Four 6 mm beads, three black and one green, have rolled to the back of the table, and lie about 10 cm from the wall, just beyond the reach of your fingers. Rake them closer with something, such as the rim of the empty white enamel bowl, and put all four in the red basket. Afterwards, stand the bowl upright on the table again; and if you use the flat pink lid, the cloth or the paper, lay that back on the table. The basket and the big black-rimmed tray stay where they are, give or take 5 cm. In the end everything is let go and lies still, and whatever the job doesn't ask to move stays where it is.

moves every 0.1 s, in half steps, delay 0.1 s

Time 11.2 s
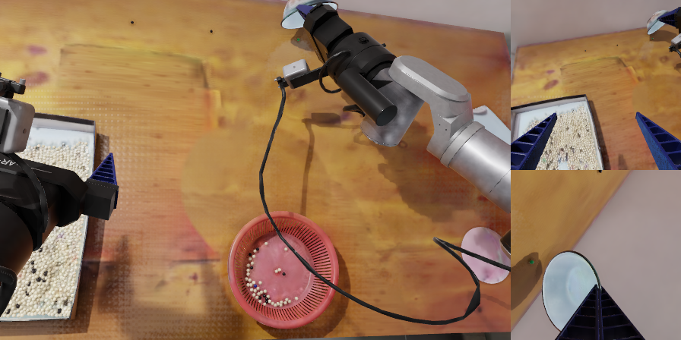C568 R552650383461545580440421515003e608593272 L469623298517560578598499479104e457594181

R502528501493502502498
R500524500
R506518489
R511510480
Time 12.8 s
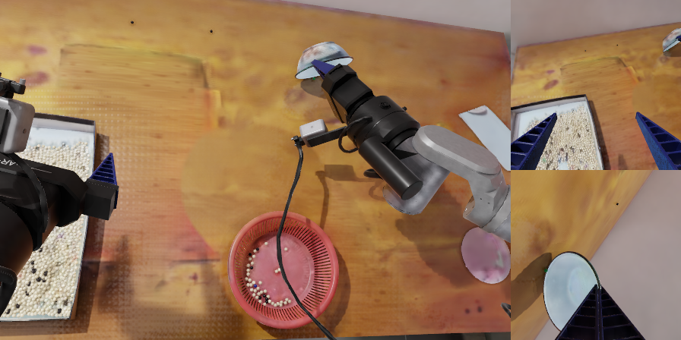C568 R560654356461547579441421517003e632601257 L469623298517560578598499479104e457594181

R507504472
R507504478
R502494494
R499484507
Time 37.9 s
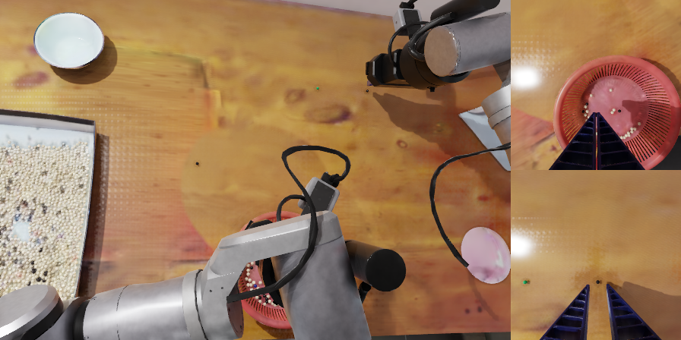C568 R598668360496592539600502507023e614591273 L543663274514595527587501452004e474609238

L507554485e495500493
L506544487e497500498
L501524496
L500508497
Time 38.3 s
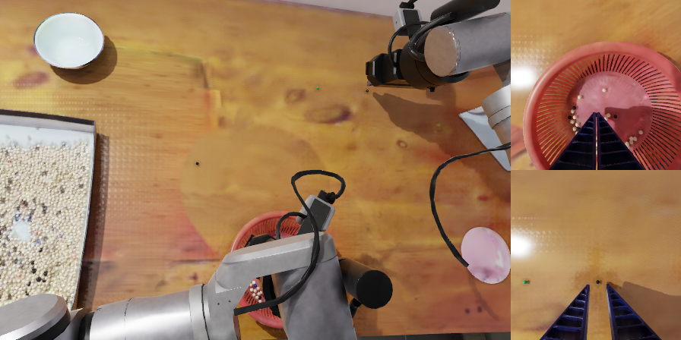C568 R598668360496592539600502507023e614591273 L544673271514595527587501451004e474609236

hold
hold
L502500501500500500522
L502500501500500500522
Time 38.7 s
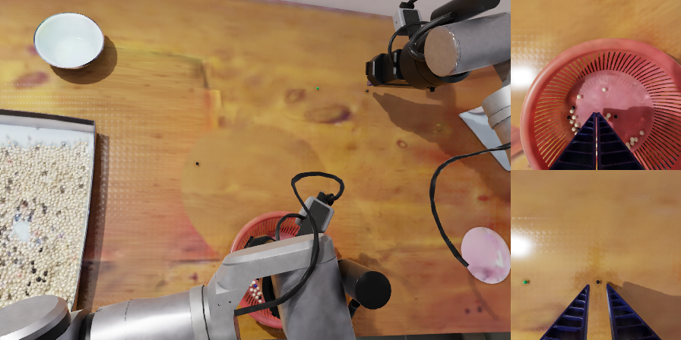C568 R598668360496592539600502507023e614591273 L544673271514595527587501451009e474609236

L498476503501500498515
L494452508
L486432524501498498500
L477422535501496498500
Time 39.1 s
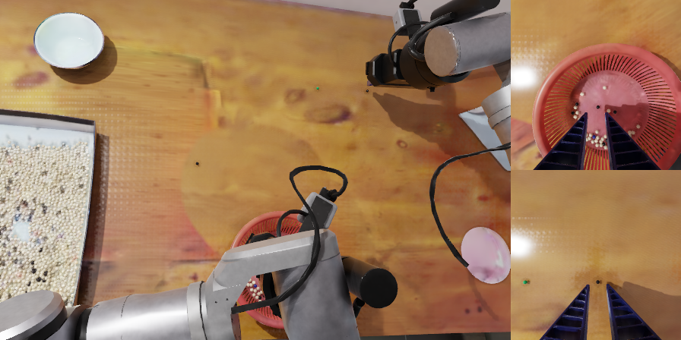C568 R598668360496592539600502507023e614591273 L543665272515595526588500452025e472608239

L455452564506486499500e466466537
L436486587507478498500e450462524
L420512597507474501500
L420524597508474499500
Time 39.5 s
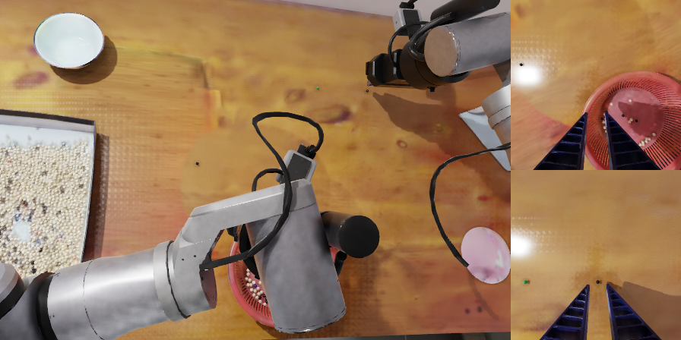C568 R598668360496592539600502507023e614591273 L531660288512594532593500464025e466602243

L421534593506474499500
L419536592506472499500
L429534579504476498500
L438532565503480500500
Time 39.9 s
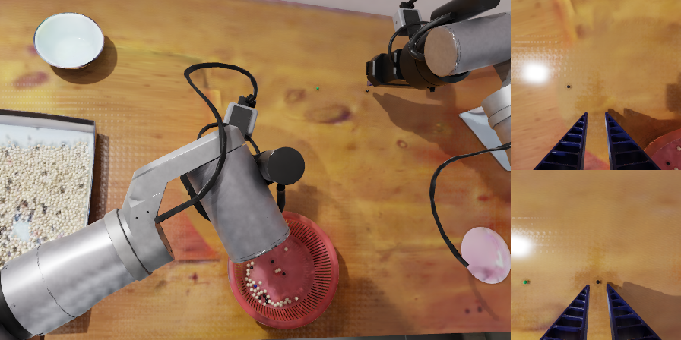C568 R598668360496592539600502507023e614591273 L518666304508592538598500479025e462600242

L457524548503486500500
L470516535503490500500
L486508517
L495502506
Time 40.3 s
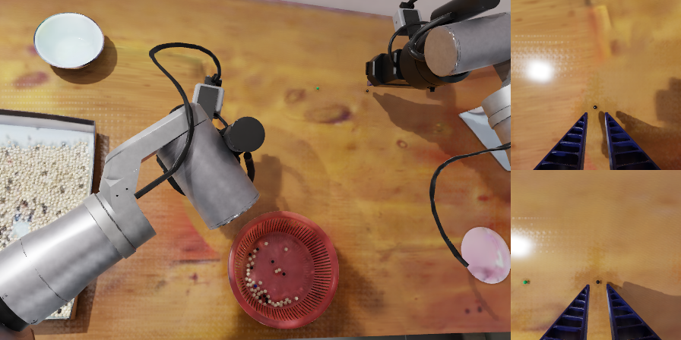C568 R598668360496592539600502507023e614591273 L510671313504592540599500489025e461599242

hold
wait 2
L502516501
L503534502
L502538497
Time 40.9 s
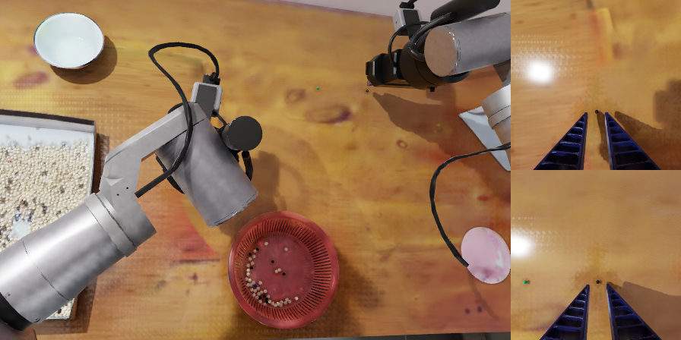C568 R598668360496592539600502507023e614591273 L510674314505591541599500489025e462600242

L498530496
L500516497
L500506497
hold
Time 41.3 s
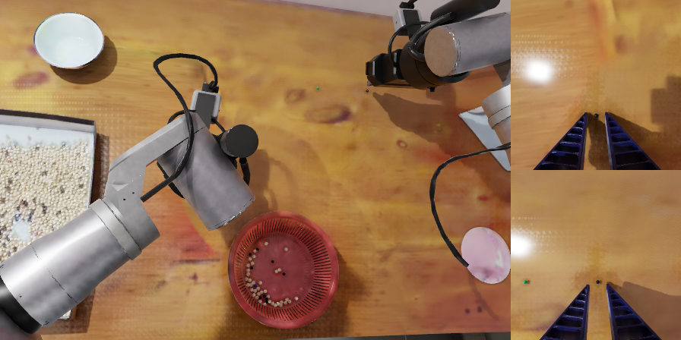C568 R598668360496592539600502507023e614591273 L510677314505591540599500489025e463601241

hold
hold
L500500497500500500476
L500500497500500500476
L500500497500500500489
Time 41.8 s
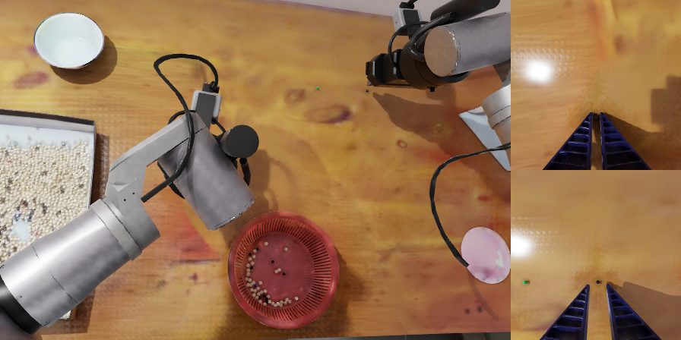C568 R598668360496592539600502507023e614591273 L510677314505591540599500489009e463601241

hold
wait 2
L505476494
L510450487
L523430475500506500496
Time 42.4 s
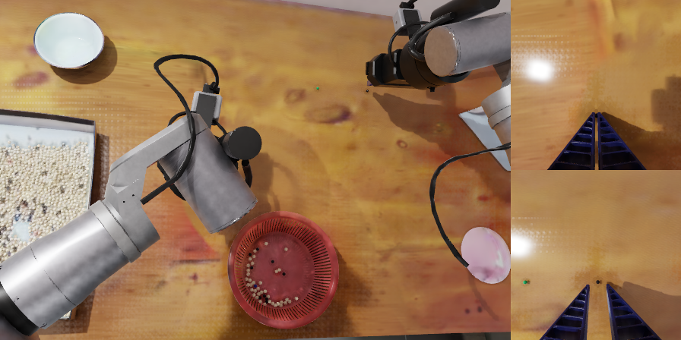C568 R598668360496592539600502507023e614591273 L511673312504592540599500489006e462600241

L533422462500508500496
L555438434497518500496
L570456412494528501496
L579472397492534501496
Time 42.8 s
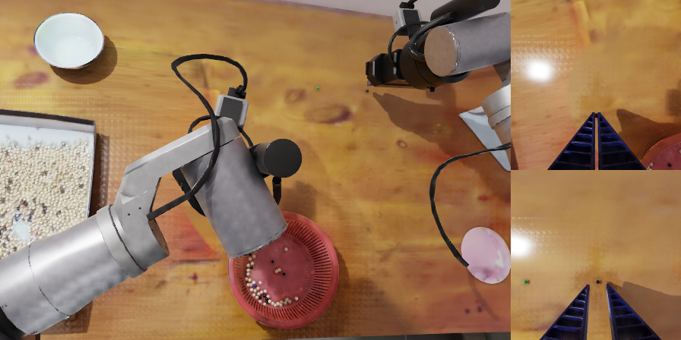C568 R598668360496592539600502507023e614591273 L520661299507593536597501477006e462600242

L581476395492534501496
L573488405492530501496
L564498416494526501496
L546520439497518500496
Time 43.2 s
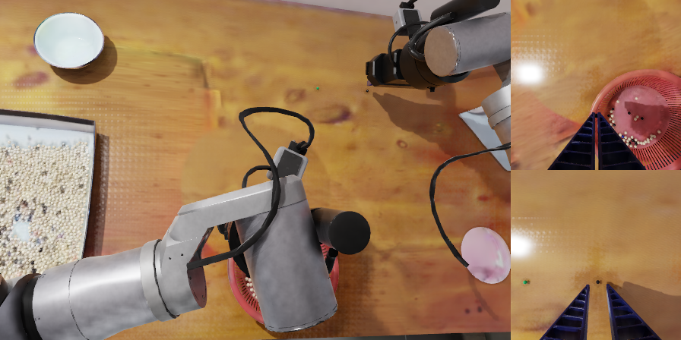C568 R598668360496592539600502507023e614591273 L533658281513595529591501459006e466602242

L533536455497512500496
L521552468497506500496e505504497
L515558478e501504496
L506552487
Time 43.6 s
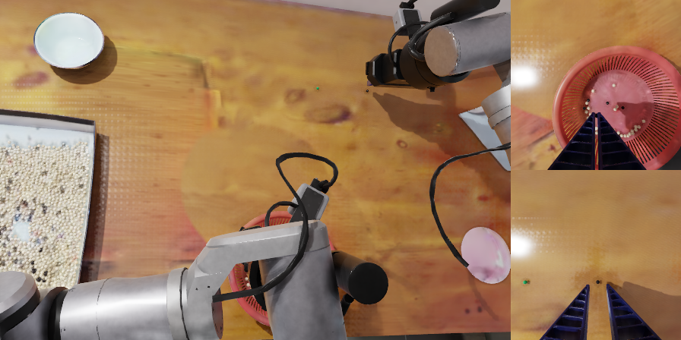C568 R598668360496592539600502507023e614591273 L540668272515595527588500452006e469605240

L506544487
L505524494
L502508497
hold
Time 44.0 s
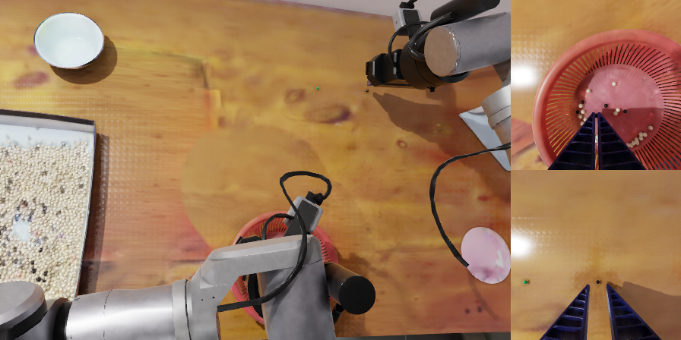C568 R598668360496592539600502507023e614591273 L541673271515595527588500452006e469606239

hold
hold
R501518498 L502500501500500500520
R501536498 L500500500500500500520
R501538496 L496474505500500500514
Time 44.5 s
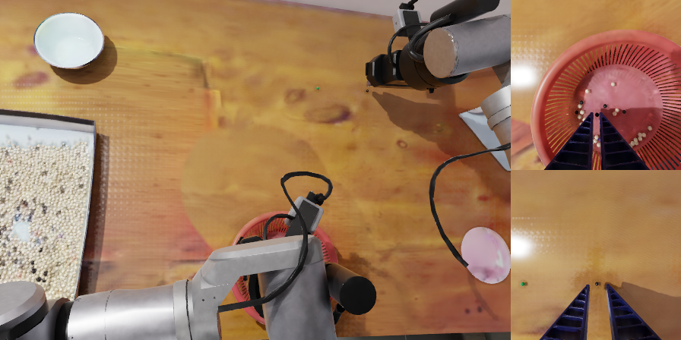C568 R598672361495592540600502507023e614591273 L541673271515595527588500452023e469606240

R500530497 L494448511
R498516499 L484424526
R497506498 L475414531
L446426555
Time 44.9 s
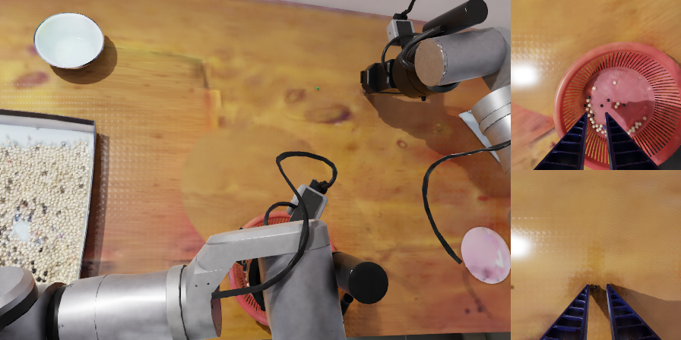C568 R598675360496592540600501507023e612591274 L537660274514595526588500452024e465601243

L423444571e428430530
L406458583e418420517
L403464587
L412474576
